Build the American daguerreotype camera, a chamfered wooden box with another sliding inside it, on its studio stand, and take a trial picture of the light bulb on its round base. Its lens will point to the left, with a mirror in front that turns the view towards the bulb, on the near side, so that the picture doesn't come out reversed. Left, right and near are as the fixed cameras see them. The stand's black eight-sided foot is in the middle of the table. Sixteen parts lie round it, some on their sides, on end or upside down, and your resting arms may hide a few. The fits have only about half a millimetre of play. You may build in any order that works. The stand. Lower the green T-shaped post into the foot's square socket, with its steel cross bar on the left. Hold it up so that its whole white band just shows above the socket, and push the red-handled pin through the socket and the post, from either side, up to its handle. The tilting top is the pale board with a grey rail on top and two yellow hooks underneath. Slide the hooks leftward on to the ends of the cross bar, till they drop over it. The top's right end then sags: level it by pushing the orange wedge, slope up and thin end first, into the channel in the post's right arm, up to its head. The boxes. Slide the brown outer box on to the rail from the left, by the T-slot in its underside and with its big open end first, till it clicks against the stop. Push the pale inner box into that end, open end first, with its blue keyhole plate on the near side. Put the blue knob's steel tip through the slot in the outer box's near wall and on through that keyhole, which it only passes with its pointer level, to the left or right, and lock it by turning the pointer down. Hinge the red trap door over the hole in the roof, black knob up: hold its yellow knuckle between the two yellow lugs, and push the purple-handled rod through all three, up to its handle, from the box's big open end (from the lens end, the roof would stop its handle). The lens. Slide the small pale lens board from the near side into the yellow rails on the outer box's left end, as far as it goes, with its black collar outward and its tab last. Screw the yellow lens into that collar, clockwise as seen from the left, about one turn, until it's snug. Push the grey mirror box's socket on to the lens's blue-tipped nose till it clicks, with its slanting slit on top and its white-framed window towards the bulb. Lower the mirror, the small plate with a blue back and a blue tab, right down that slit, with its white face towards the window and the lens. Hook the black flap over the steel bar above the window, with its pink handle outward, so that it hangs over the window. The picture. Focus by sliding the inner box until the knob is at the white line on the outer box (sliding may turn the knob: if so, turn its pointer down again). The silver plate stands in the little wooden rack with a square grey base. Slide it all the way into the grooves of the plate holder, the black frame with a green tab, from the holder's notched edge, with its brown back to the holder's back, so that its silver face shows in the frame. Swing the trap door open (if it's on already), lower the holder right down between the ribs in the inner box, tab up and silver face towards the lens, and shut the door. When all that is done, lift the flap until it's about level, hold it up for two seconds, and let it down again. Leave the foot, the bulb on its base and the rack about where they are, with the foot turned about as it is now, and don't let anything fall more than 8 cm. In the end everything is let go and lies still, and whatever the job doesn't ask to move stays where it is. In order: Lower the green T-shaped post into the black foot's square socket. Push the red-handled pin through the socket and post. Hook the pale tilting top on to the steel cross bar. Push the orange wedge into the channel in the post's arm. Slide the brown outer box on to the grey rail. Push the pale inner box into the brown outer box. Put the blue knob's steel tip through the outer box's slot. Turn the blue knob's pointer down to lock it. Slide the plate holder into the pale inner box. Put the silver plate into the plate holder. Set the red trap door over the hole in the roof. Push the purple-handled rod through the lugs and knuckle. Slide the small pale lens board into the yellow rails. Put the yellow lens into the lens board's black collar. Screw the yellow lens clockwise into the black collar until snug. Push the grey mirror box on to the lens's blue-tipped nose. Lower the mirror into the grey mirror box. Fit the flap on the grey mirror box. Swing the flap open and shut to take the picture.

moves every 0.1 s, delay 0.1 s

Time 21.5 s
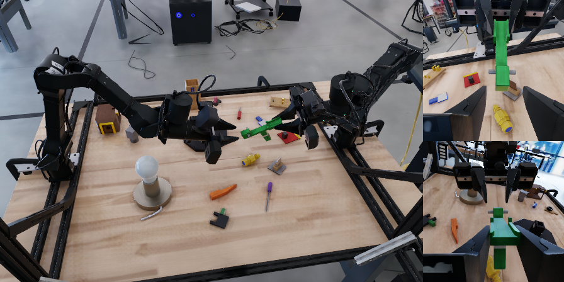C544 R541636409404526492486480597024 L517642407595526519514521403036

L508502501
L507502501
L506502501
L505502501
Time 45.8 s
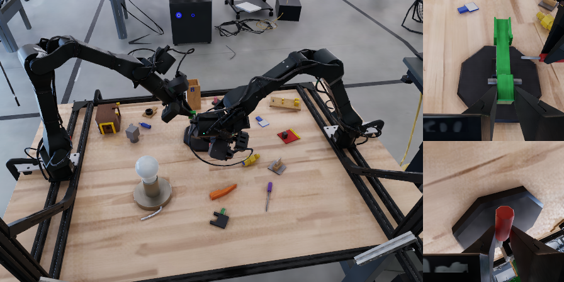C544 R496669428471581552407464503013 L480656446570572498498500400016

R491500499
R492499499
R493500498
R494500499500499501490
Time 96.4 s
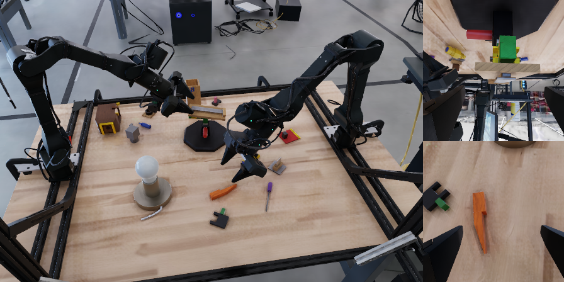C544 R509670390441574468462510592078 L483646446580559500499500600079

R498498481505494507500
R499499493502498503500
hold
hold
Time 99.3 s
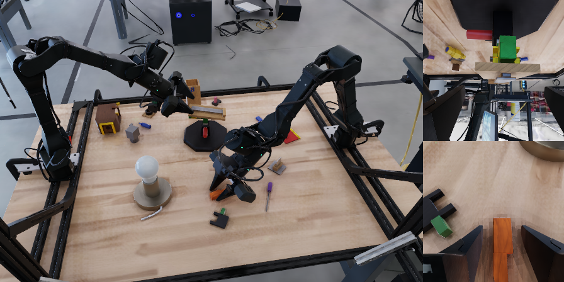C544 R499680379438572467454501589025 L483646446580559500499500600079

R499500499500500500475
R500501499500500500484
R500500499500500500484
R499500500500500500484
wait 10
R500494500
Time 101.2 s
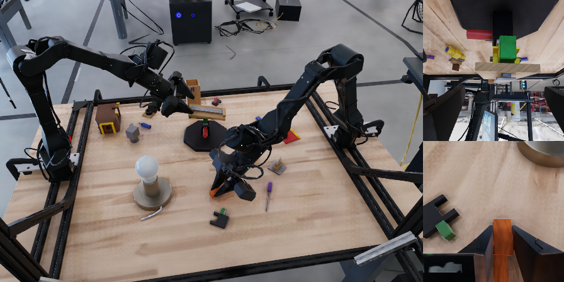C544 R499677379438572467454501589017 L483646446580559500499500600079

R500488501
R503491504496508498490
R506491507494513497490
R508491509492517496490
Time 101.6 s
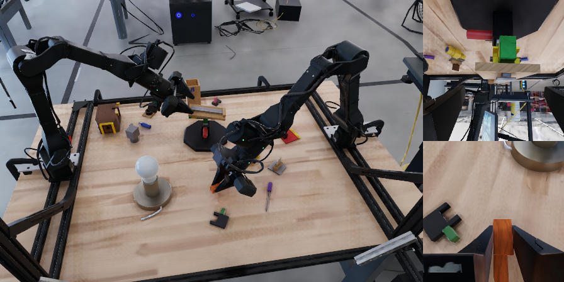C544 R500672380437572471465507593018 L483646446580559500499500600079

R508492509492518496490
R508493509492519496490
R508492510492519496490
R509492508491519497490
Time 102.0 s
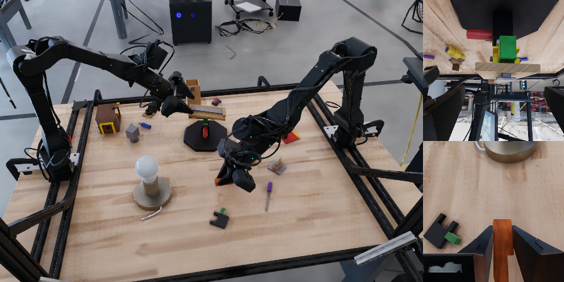C544 R503669384435573480490518598018 L483646446580559500499500600079

R508492508491519498490
R508493510491519499490
R509493509491518499490
R509493509491518500490
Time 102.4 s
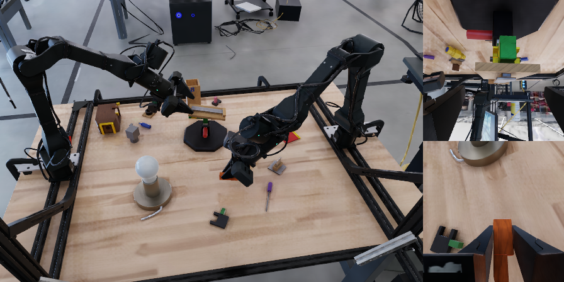C544 R506666387432573489513527595018 L483646446580559500499500600079

R509493509491518500490
R509492509490519501490
R509492510490519502490
R509493509491518502490
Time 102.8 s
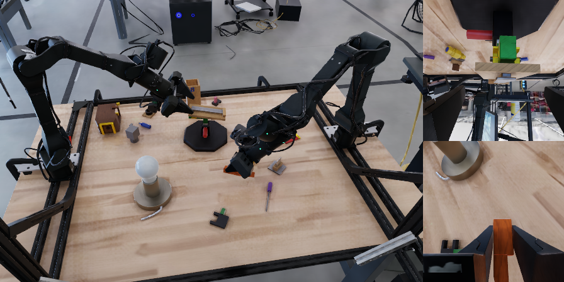C544 R510663391430571499539540583018 L483646446580559500499500600079

R508493509491518502490
R509493509490518503490
R509492510490518504490
R509492509490518505490
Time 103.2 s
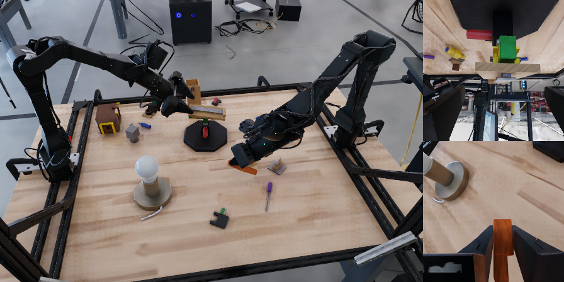C544 R513660394427568509556551565018 L483646446580559500499500600079

R508492509490518505490
R509493510490517505490
R509492510489517506490
R509493510489517507490 L503499498502500501500
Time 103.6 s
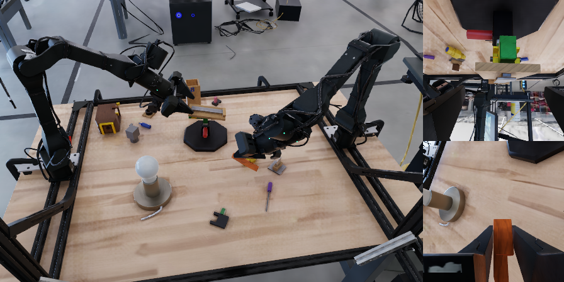C544 R516657397426565517564561546018 L483646446580559500499500600079

R509492509490516507490 L505499494504500501500
R506494507492512506490 L508498491506499501500
R504496504495508504490 L509497490506498501500
R504497504497506503490 L509498489506498501500
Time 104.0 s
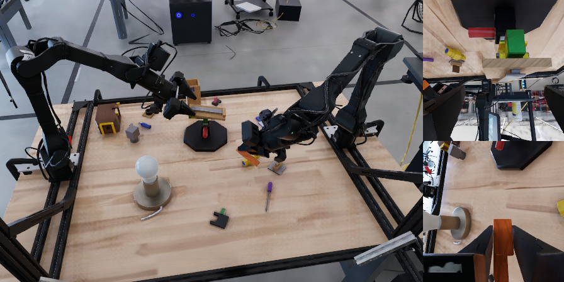C544 R518654401424561524565572524018 L485645442579561505499493600079

R504496503496506503490 L509497490506498501500
R503497504496506503490 L509498490507498502500
R502498503497505503490 L507498492505499501500
R503497503497504503490 L507497492505499501500
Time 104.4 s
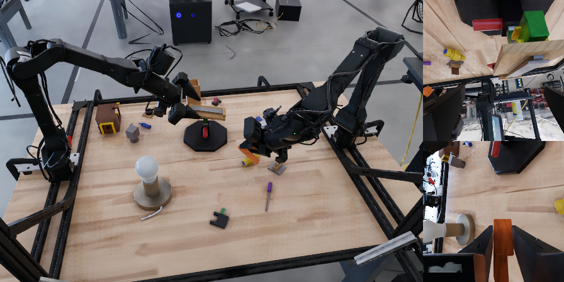C544 R519653402424559528564575515018 L489644438578561512497484599079

R503497502496504503490 L508497491506499501500
R503497503496505503490 L510497489507498501500
R503498503497505503490 L510497490507498501500
R503497504497505503490 L509497490506498501500
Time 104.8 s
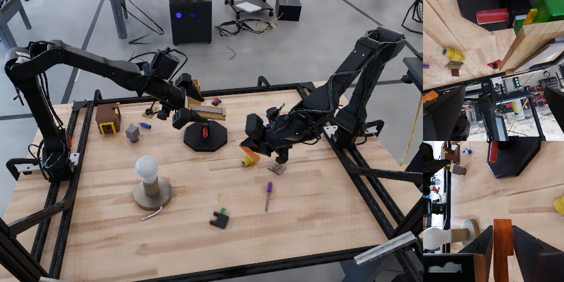C544 R520652403423557529562578509018 L492643435577561517497477597079

R504498503496505503490 L509496490506498501500
R503497503496505504490 L509496490506498501460
R503497504496505504490 L509498489507498502460
R503497504496505504490 L510498490507498502465
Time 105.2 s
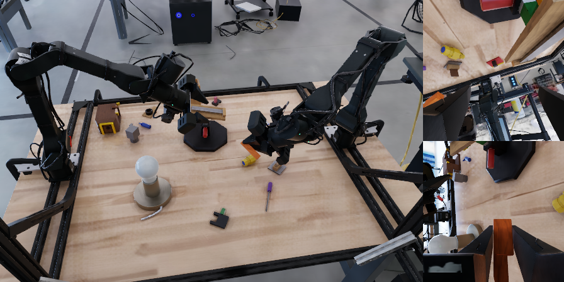C544 R522651404423555532558582500018 L496642430576560525495467594048

R503497503496505504490 L510497489506498501484
R504498504496506503490 L509498490506498501494
R503497503496505503490 L509496489506498501500
R503496503496505504490 L509498490507498502500
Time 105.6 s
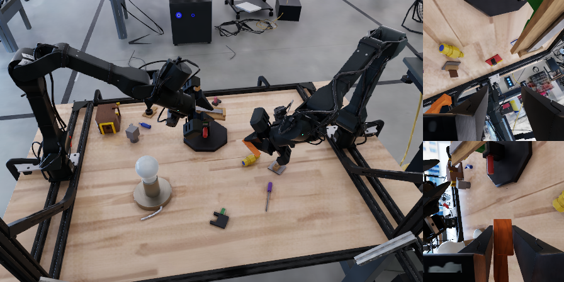C544 R523650405423553535554584493018 L499641426574559531494459591032

R503497503497505504490 L509497490507499502500
R503497503497504504490 L510497489506499501500
R503496503496504504490 L510497489506498501500
R503497503496504504490 L509497490507498501500
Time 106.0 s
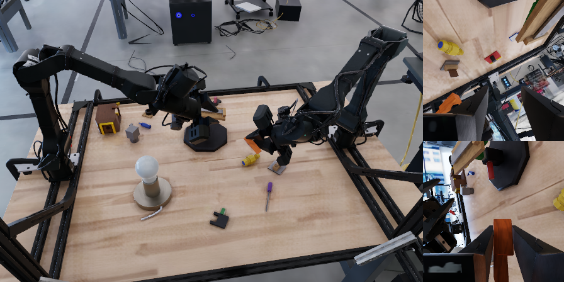C544 R524649406422551537549586486018 L503639422573557538493451587032

R503497503496505504490 L509497490507498502500
R503497503496505504490 L509497490506498502500
R503497504497505504490 L509497490506498502500
R503497504497504505490 L509497489507499501500
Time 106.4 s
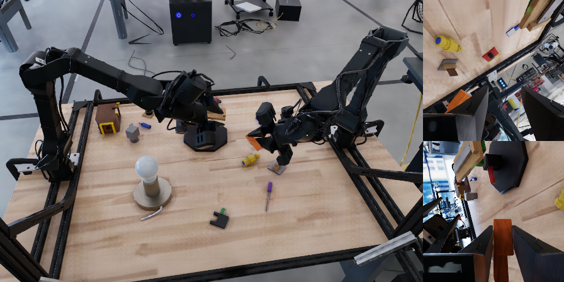C544 R525647408422548540542588477018 L507638417570555546492442581032

R503497504496504505490 L509497489507499501500
R503497503496504504490 L510497489507498501500
R503497503496504504490 L510496490506498501500
R503496503496504505490 L509497490506498502500
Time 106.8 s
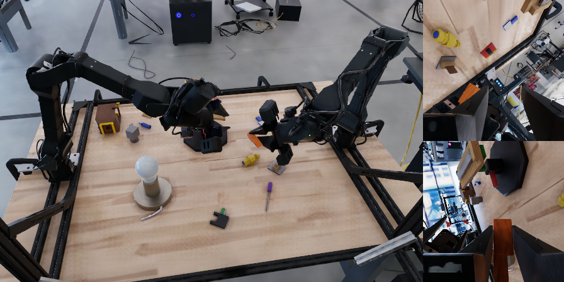C544 R526646409421545542536589471018 L511637413569551552492435575032

R503497504496504504490 L509497489506498502500
R503498503496504504490 L509497490507498501500
R503497503496504505490 L509497489507499501500
R503497503496504505490 L509498490507499502500
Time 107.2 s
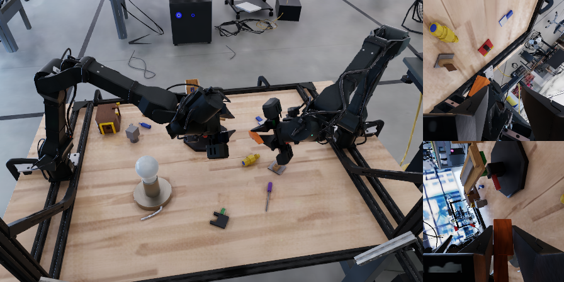C544 R527645410421543544530589466018 L514636409567548557491429570032

R503497503497504504490 L509496490506498501500
R502498502498503503490 L505497494504499501500
R502498502498502503490 L505498495503499501500
R502498502497502503490 L506499495504499501500
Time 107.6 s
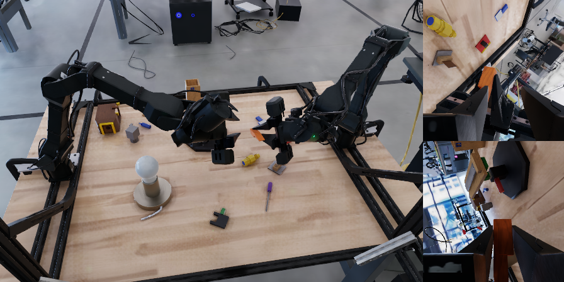C544 R528644411421540546523589461018 L518635406565544561492423564032

R502498502497502503490 L506498493505499501500
R502497502498503503490 L505498493504499501500
R502498501498502503490 L505499494503499501500
R502498501498502503490 L504499496503499501500
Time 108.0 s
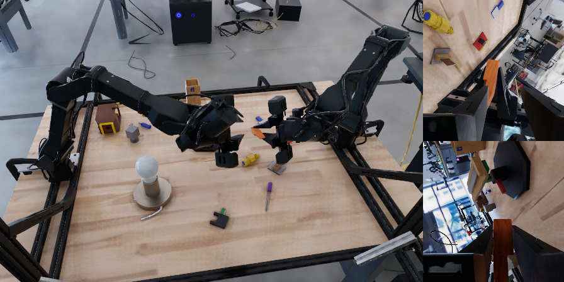C544 R529644412421539548518589458018 L520634402564542564492420559032

R502499501498502502490 L504499495503499500500
R501499502498502502490 L504498496503499500500
R501499501498501502490 L504499496503499501500
R501498501498501502490 L503499497
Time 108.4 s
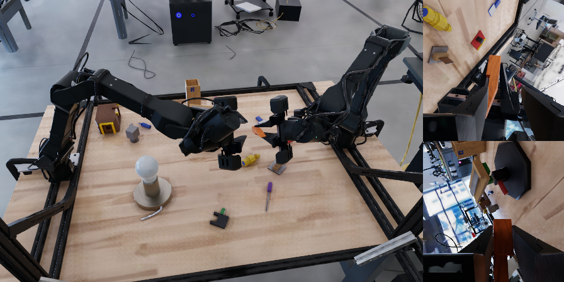C544 R529643412421538548514588455018 L521633401563539567492418556032

R501498502 L503499497502499501500
R502499501499501502490 L503499497502499500500
L503499497503500500500
R501500502499501502490 L503499497
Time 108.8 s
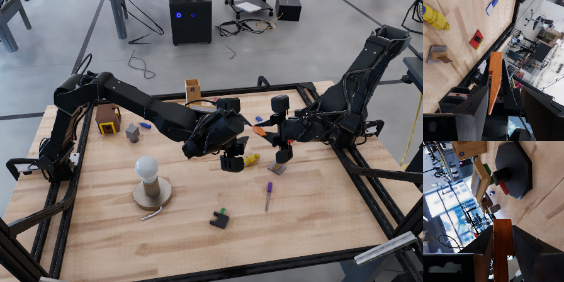C544 R529643412421537549512588454018 L522633400562538569492416553032

R501499502498502502490 L503499497502500501500
R501498502498502502490 L503499496502499501500
R501499501498501502490 L503499497
R501499501499501502490 L503500496502499500500
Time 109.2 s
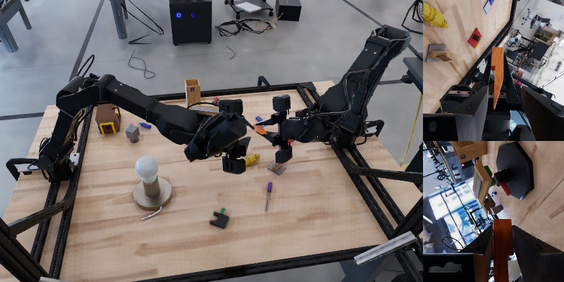C544 R530642413421536550509587451018 L524632398562536570493414551032

R501498501 L502499497
hold
hold
hold
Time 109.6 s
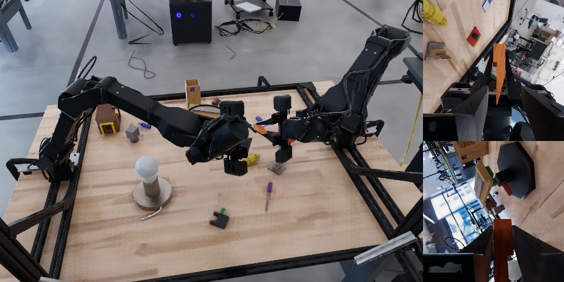C544 R530642413421535550508587451018 L524632397562535570492414550032

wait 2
L502502503
L503503505501500499500
L508507511
L511508514502500499500
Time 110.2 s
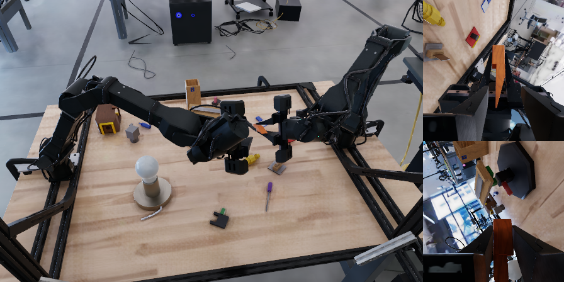C544 R530642413421535550508587451018 L525633399562534571491413549032

L508505511
L507504508
L507504507
L507505508
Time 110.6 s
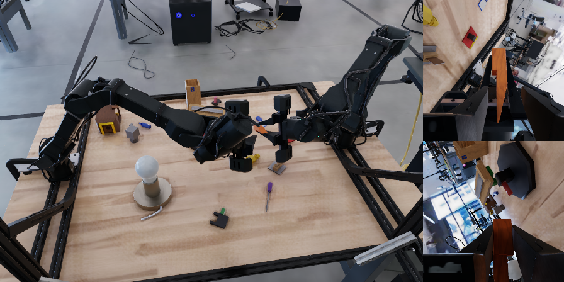C544 R530642413421535550507587451018 L529635403562533571491413548032

L506504508
L504502504
L503502502
L504502503
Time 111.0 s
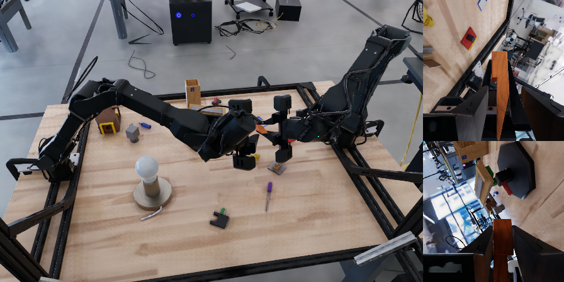C544 R530642413421535550507587451018 L531636406562533571491413548032

L504502503
L503502505
L503502504
L502501503
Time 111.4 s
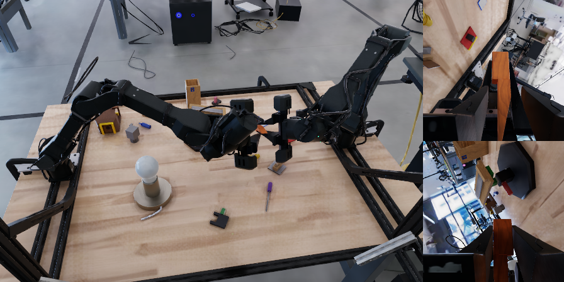C544 R530642413421535550507587451018 L532637407562533571491413548032

L502502501500500500468
L501502501500500500468
L501501501500500500480
L501500501500500500489
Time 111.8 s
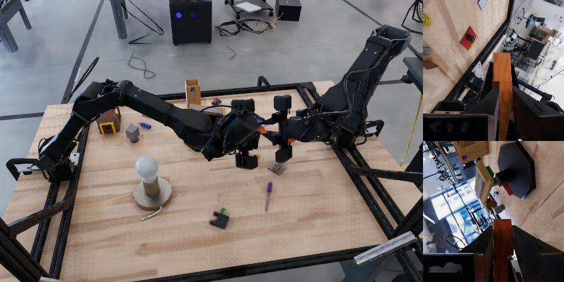C544 R530642413421535550507587451017 L532637408562533571491413548011

L500501501500500500489
L500500500500501500489
hold
hold
hold
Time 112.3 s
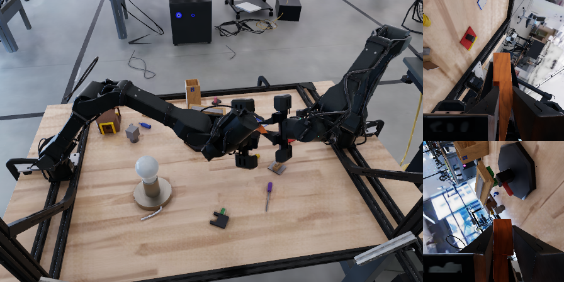C544 R530642414421535551507587451017 L532637408562533571491413548011

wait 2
R500501500500500500520
R500500500499500500520
R500500500499500500517
hold
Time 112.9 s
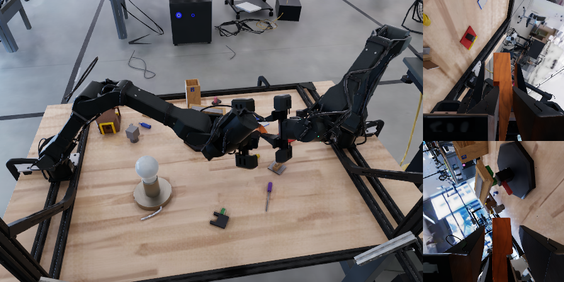C544 R530642413421536550508587450036 L533637408562533571491413548011

hold
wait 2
R502499499
R504499498
R507497495
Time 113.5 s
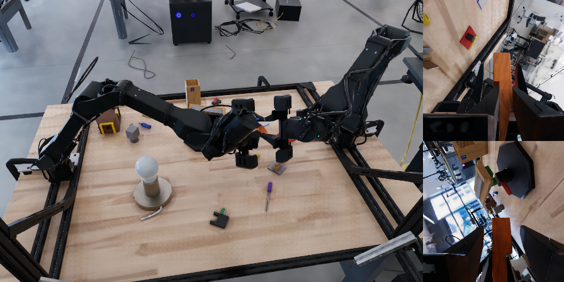C544 R531642413421535550508587451036 L533637408562533571491413548011

R510496493
R512495493
R510496494
R508495495500498501500
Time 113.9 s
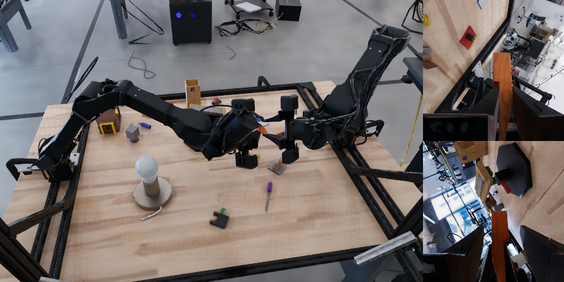C544 R535640410421535550507586450036 L533637408562533571491413548011

R505497497
R502500499
hold
hold
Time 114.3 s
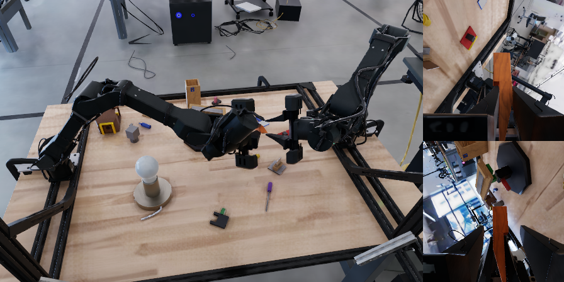C544 R536639409420535548507586450036 L532637408562533571491413548012

hold
hold
R501494501499499498500 L497499500500502501490
R500488501498499496500 L493499500501504502490
R500488500498499496500 L492500500501505502490
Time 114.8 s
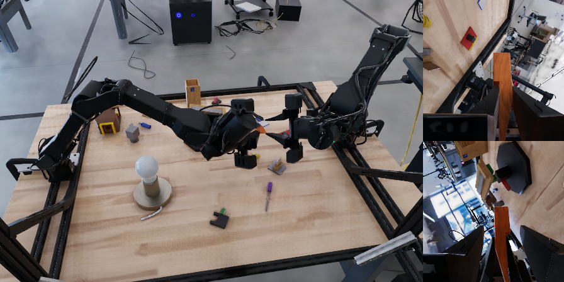C544 R536638410420536548508586449036 L532637408563533570493413548012

R500488500498498497500 L493500499501506501490
R500486500497497496500 L494500499501506502490
R500484500497497495500 L493499499502506502490
R501485501497498495500 L493499500502507502490
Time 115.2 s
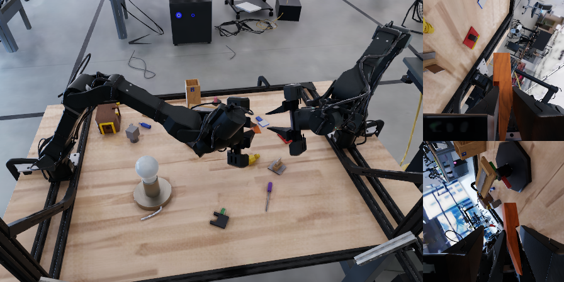C544 R536632410421544544516583447036 L528637408568534565500412547012

R500485501497498496500 L493500500502507502490
R500489500497498497500 L495500499501505502490
R500488500497497495500 L496500500502506502490
R501487501496496493500 L496500500503508502490
